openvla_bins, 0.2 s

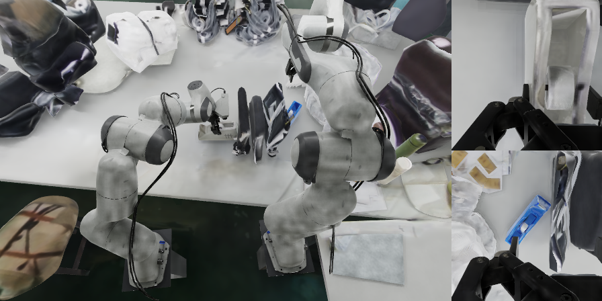R 310 -285 984, 2 50 87, -100 3 1, 85. L -36 -119 1311, 28 47 83, 1 87 -50, 61. Camera 1159, -2 -49 -87

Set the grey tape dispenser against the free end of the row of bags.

128 128 128 128 128 128 249 138 128 129 128 128 128 62
